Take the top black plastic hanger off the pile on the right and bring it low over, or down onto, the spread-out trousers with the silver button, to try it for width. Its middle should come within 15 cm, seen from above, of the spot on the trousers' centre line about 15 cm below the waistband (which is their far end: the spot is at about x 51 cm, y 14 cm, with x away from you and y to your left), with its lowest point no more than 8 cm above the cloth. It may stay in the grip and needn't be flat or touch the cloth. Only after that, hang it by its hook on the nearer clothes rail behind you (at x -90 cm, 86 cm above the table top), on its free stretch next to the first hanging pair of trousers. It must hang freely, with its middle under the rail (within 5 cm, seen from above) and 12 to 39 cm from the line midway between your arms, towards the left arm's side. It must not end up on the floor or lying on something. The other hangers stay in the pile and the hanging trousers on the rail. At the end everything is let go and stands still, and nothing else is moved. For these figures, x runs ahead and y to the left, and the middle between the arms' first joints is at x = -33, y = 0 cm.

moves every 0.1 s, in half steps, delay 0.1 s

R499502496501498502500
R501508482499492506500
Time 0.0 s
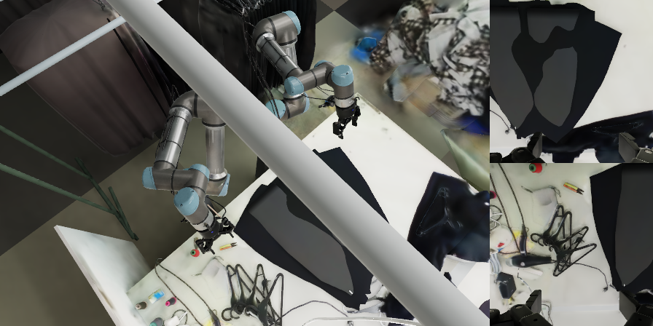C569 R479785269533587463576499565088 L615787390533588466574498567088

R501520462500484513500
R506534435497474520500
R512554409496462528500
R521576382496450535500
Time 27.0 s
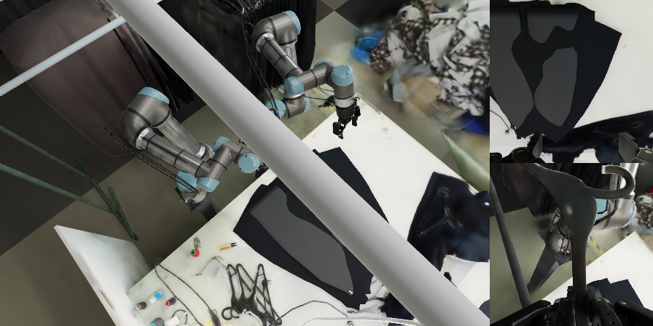C569 R523812385528580553592463507016 L615787390533588466574498567088

R412404633508480481490
R431424604506484485490
R428422607508484484490
R426420611508484484490
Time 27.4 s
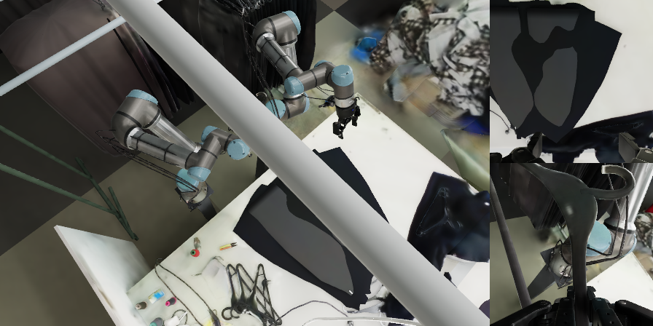C569 R513801400530576558589455513016 L615787390533588466574498567088

R418412621510484483490
R411404632511484482490
R430424603509488486490
R428420607511486484490
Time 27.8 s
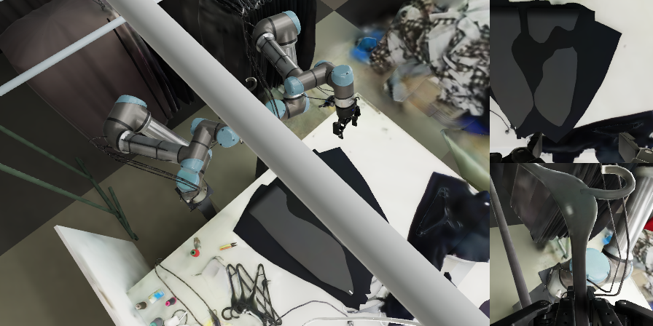C569 R505792413531572562585450516016 L615787390533588466574498567088

R424418609512486483490
R417410622513486480490
R410404630514486479490
R428424601511488484490
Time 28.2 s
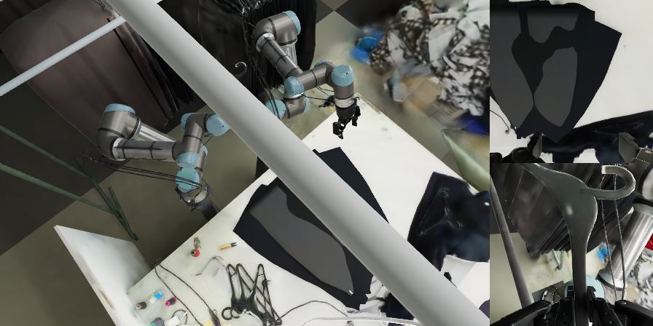C569 R496783426532567567580443518016 L615787390533588466574498567088

R427422602512488483490
R426424601512488483490
R422418609514488482490
R416412615517488480490
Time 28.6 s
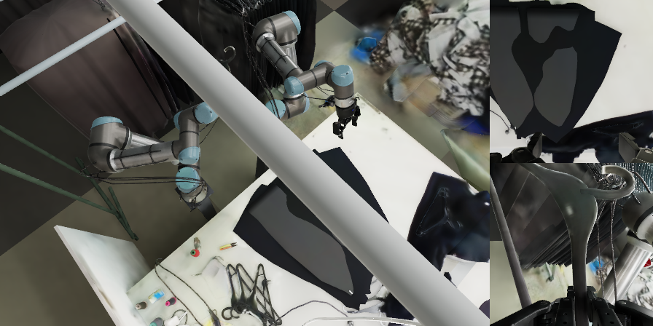C569 R488773439533561572575437519016 L615787390533588466574498567088

R413408620519488478490
R408402627520488477490
R428424597517492482490
R423422600520492483490
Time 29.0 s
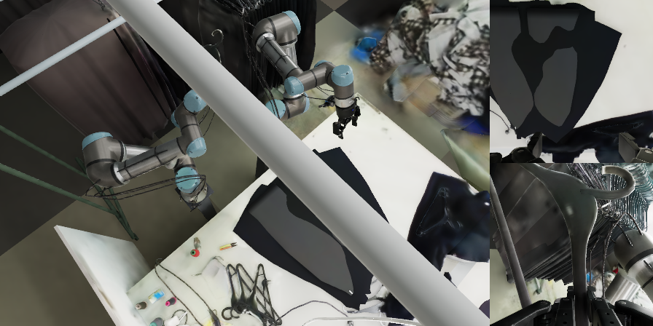C569 R478763453534553577568429518016 L615787390533588466574498567088

R425424596520492483490
R422422599520490483490
R430430587518492484490
R439440576516492485490
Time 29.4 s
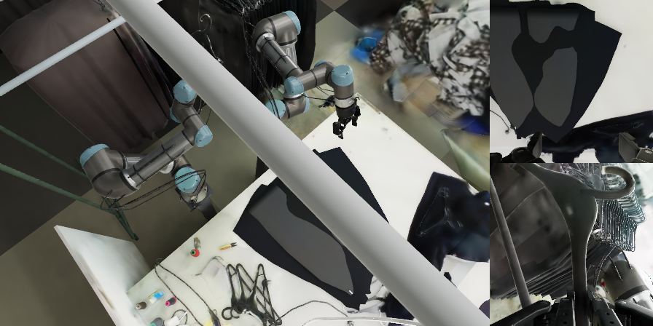C569 R468753466535544583562423515016 L615787390533588466574498567088

R458458551512494489490
R472472533507496492490
R483484518
R492492509
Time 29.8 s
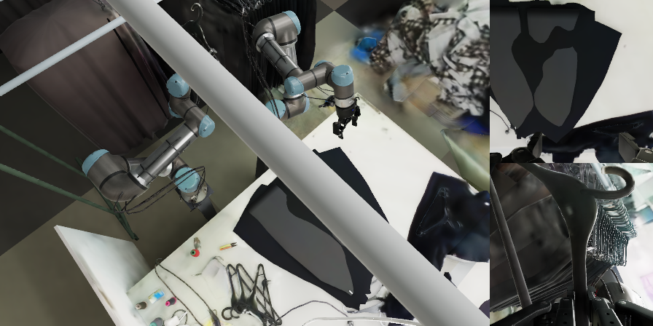C569 R464748472535539585558420513016 L615787390533588466574498567088

R495496504
R498498501
hold
hold
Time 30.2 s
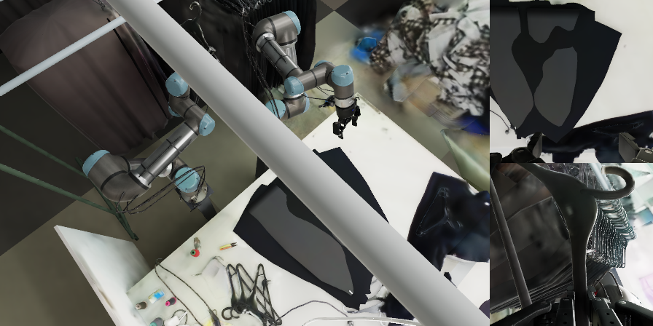C569 R463747473535538586558419513016 L615787390533588466574498567088

hold
R502498503
R508494514503502498490
R518490531505502494490
R528486551509502488490
R537482572514504482490
R543480590519504478490
R543478608522506476490
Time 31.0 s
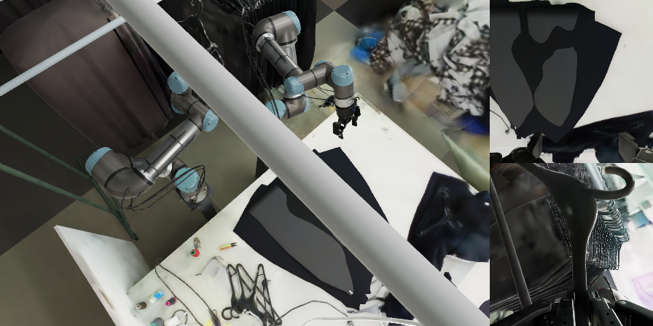C569 R467745479538532587553416508016 L615787390533588466574498567088

R540482620526506475490
R532486629531508474490
R520494630534508475490
R509502628536508478490
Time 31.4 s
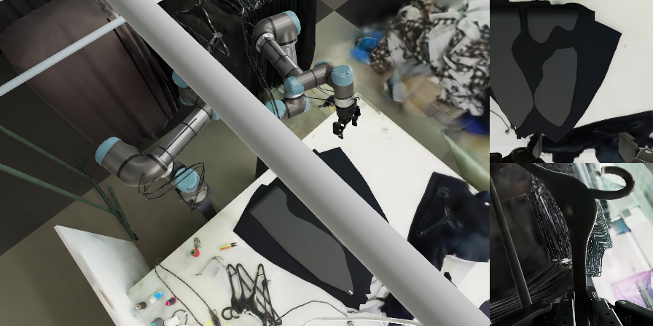C569 R471743494543518588544410497016 L615787390533588466574498567088

R497512620537508480490
R486520611538506484490
R478528597536506485490
R471532582534506489490
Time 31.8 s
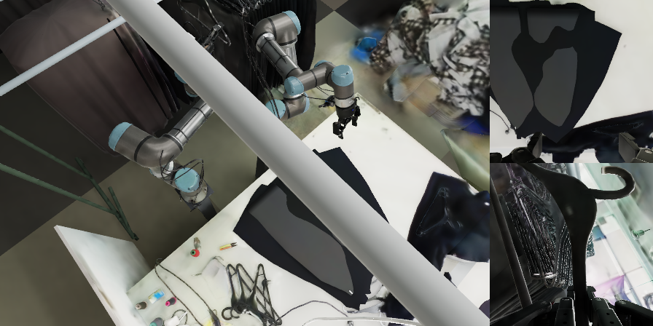C569 R471744507546503589536408484016 L615787390533588466574498567088

R469534566531504492490
R472532549525504494490
R478526534519502496490
R486518521513502498490
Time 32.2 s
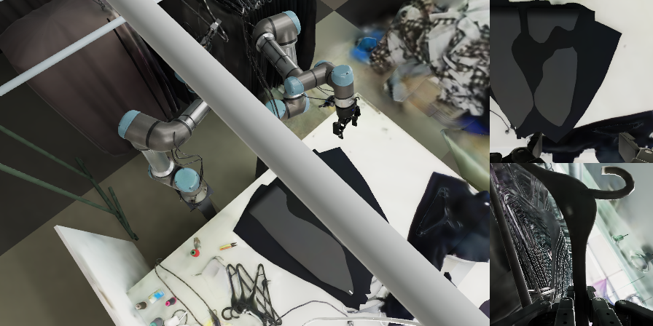C569 R468748515548489587532410471016 L615787390533588466574498567088

R491512512507502500490
R495506506
R498504504
hold
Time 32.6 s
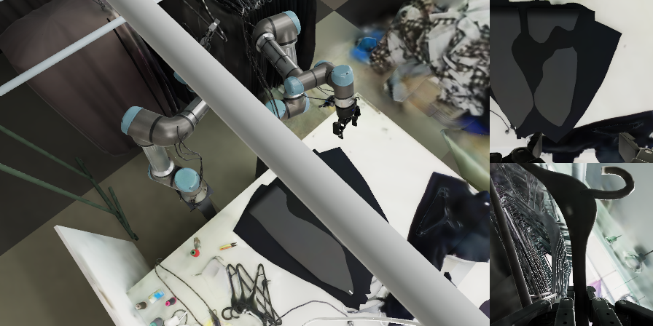C569 R466749517548485586531411467016 L615787390533588466574498567088

hold
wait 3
R492498506500500497490
R484496515
R474494522502502496490
